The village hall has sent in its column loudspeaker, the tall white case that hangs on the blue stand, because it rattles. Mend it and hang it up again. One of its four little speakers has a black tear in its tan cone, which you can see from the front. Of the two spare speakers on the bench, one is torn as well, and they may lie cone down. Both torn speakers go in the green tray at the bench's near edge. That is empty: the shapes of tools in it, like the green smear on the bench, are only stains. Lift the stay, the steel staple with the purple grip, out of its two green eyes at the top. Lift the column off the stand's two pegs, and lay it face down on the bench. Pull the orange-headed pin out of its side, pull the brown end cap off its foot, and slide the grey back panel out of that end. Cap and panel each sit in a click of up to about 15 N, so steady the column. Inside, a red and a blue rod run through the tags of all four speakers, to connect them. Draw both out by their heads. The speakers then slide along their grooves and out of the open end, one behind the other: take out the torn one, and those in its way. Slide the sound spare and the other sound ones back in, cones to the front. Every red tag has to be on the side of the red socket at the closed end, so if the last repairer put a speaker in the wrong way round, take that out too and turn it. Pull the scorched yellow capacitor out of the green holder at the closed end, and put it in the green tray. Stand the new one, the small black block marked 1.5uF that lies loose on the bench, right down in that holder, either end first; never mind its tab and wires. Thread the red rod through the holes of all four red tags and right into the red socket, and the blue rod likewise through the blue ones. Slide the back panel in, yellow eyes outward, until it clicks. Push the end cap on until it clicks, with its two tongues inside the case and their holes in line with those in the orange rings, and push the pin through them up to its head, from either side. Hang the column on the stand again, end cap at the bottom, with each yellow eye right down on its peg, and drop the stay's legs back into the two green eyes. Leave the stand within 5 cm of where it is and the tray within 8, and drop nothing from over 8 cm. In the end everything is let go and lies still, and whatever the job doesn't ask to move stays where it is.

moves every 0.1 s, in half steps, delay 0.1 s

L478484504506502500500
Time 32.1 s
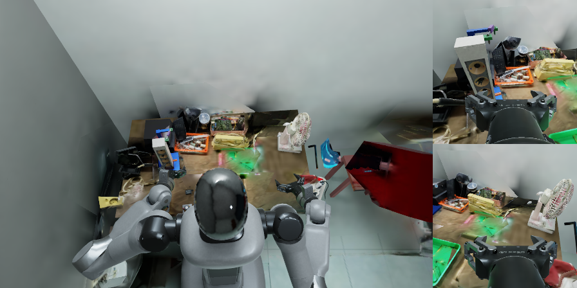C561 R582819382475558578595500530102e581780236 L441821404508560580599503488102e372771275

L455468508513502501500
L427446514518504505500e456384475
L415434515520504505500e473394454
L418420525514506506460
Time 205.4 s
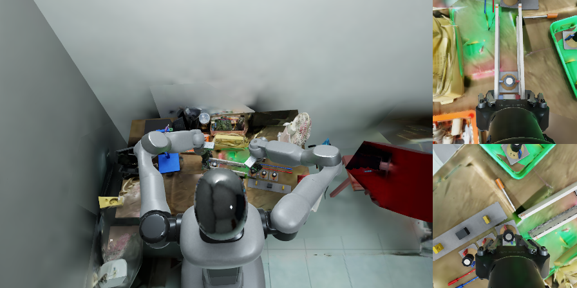C561 R550869409501600501426500568028e613748365 L488873425526596495478501402065e426735382

R493508504e496514499
R491508505
R493502506
R495498505
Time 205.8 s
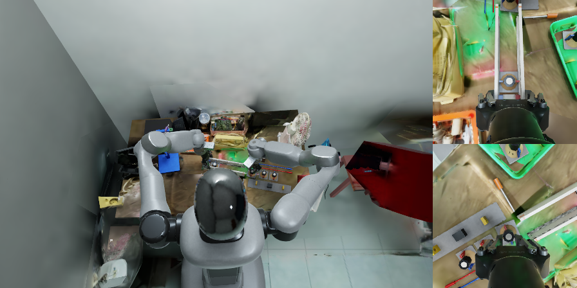C561 R549871409501600501426500568028e612750366 L488873425526596495478501402065e426735382

R497496503
R497496503
R497496503
R497496503
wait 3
R496500501500502500490
R492500502
R493500504
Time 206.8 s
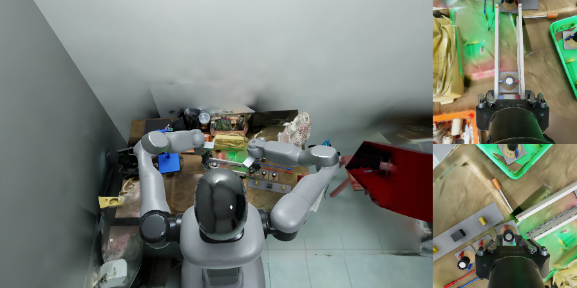C561 R548871410500600501427500568028e612750366 L488873425526596495478501402065e426735382

R495502504
R494502502
R492502500
R494504500
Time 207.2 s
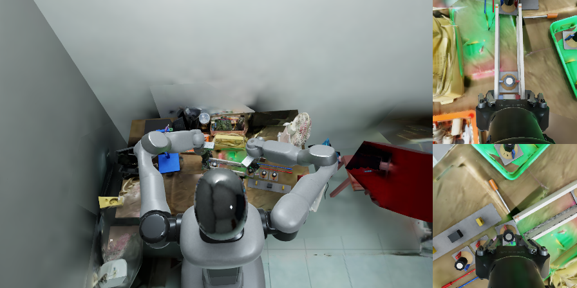C561 R546871411501600501427500568028e611750367 L488873425526596495478501402065e426735382

R494506500
R497506497
R497508497
R495506495500496500490
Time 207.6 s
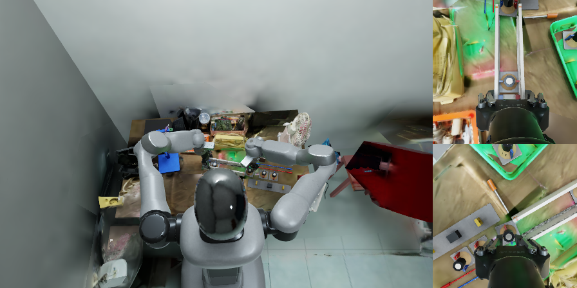C561 R546871411501600501427500568028e610751368 L488873425526596495478501402065e426735382

R495504495500492500490
R495504495500488500490
R495502497500488500490
R493502498500488500490
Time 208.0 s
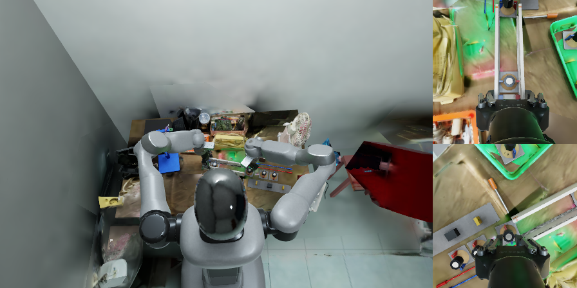C561 R545871412501600502423500564028e609751368 L488873425526596495478501402065e426735382

R491502498501486502490
R486502502499490502490
R481500505497494503490
R481498505
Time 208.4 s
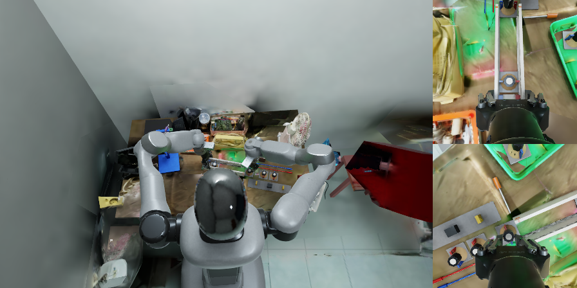C561 R544872412500600501419500558028e609750369 L488873425526596495478501402065e426735382

R493498504
hold
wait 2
R481498505
R463498510498498501490
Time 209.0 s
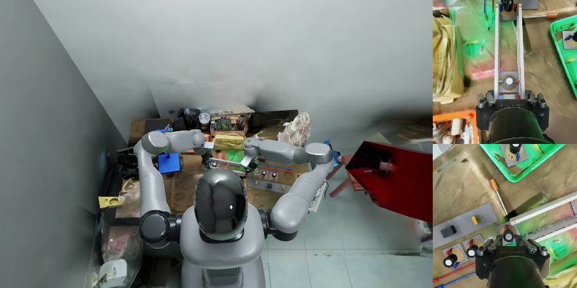C561 R542872412500600500419500558028e606751371 L488873425526596495478501402065e426735382

R453500511
R460500511
R467500507
R478502504
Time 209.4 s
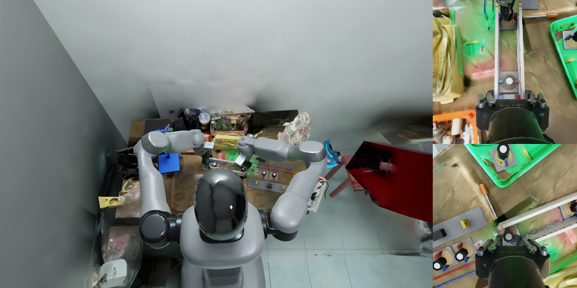C561 R534871414500600499418500557028e601752374 L488873425526596495478501402065e426735382

R480502503
R483502505
R485500504
R487500504
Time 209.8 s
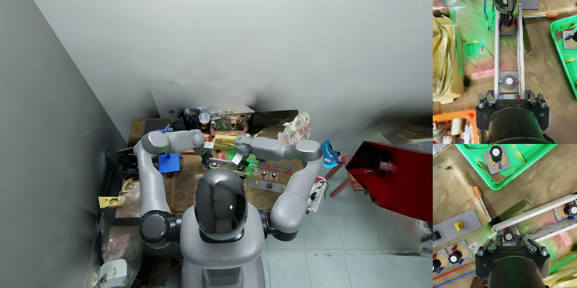C561 R531872415500600499418500557028e598753375 L488873425526596495478501402065e426735382

R486500502e494512500
R486500502e494512500
R485502504
R490502503
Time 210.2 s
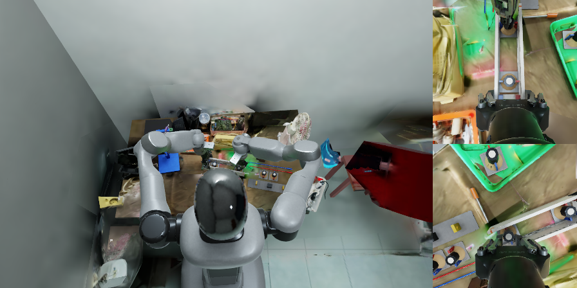C561 R529872415500600499418500557028e597754376 L488873425526596495478501402065e426735382

R494500502
hold
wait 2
R500500500500502500514
R500500500500502500509
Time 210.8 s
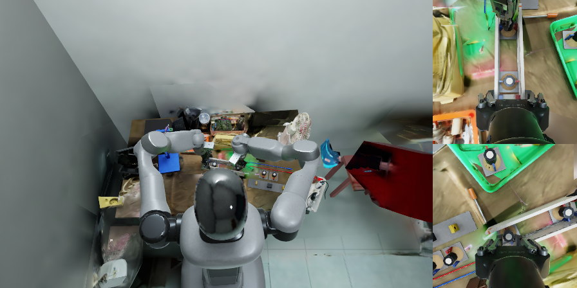C561 R528872415500600499418500557028e596755376 L488873425526596495478501402065e426735382

R500500500500500500507
R501504498
R503504497
R503502497
R503480497
R502456499
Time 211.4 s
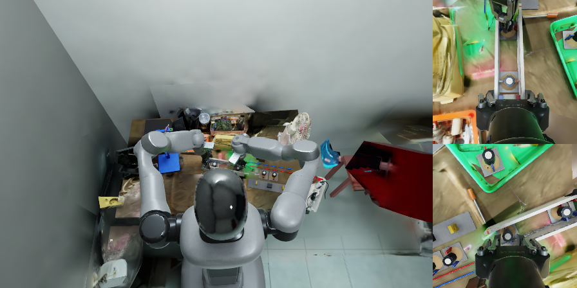C561 R528871415500600499418501557036e598753375 L488873425526596495478501402065e426735382

R527444501
R550446501
R571466495
R571480493
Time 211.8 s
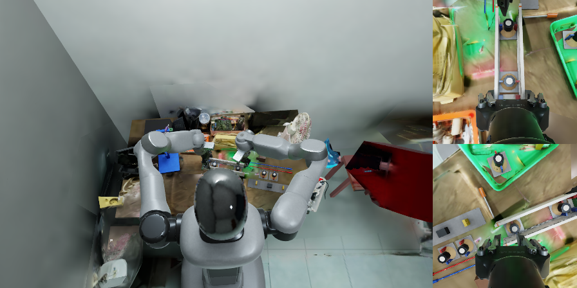C561 R536861415500600499418500557036e605749372 L488873425526596495478501402065e426735382

R569488493
R571494493
R573498494e548498456
R573502492e544502457
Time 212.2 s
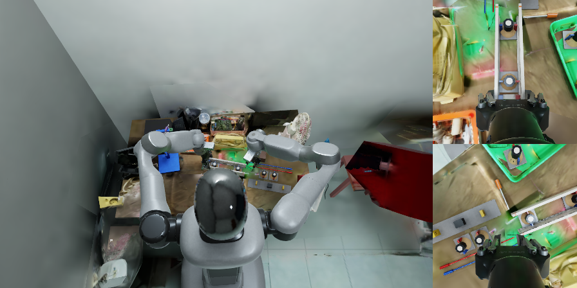C561 R550860413500600500418500557036e614746365 L488873425526596495478501402065e426735382

R564506491
R554508493
R546510495
R540510493
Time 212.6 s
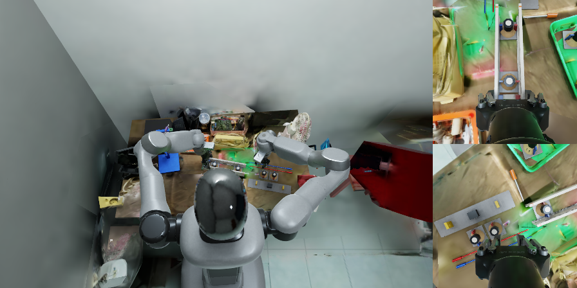C561 R561861412499600499418500557036e620745359 L488873425526596495478501402065e426735382

R532508495
R526506497
R522506498
R520506497
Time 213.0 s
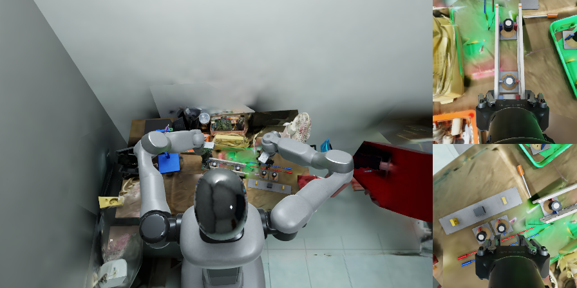C561 R566862412499600499418500557036e622745357 L488873425526596495478501402065e426735382

R518506497
R516506498
R516506498
R516504498
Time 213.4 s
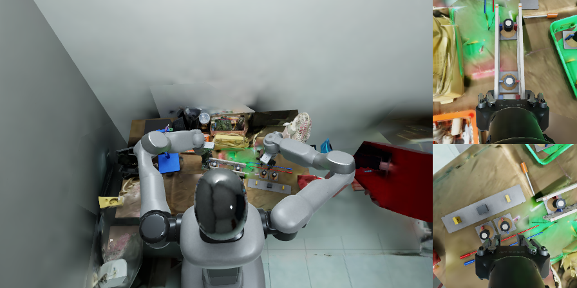C561 R568863411499600499418500557036e623745355 L488873425526596495478501402065e426735382

R512504499
R508502500e504508493
R506502498e504510493
hold
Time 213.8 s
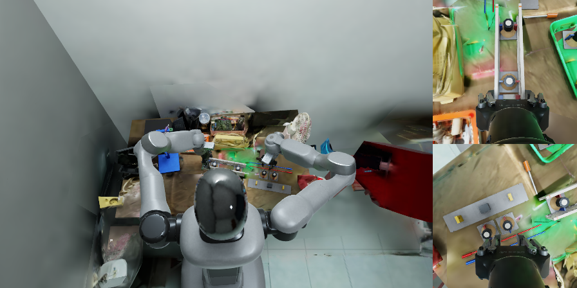C561 R570864411500600499418500557036e624746355 L488873425526596495478501402065e426735382

hold
hold
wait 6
R493510491
R489518482
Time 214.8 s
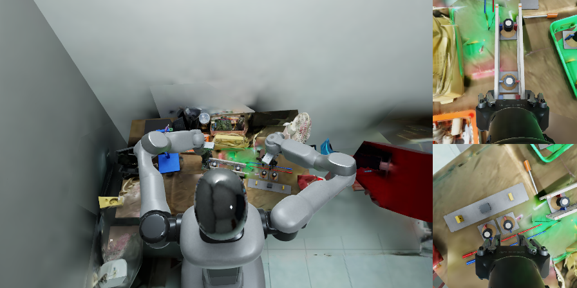C561 R570864411500600500418500558036e624746354 L488873425526596495478501402065e426735382

R484524480
R487526483
R490522486
R493516489
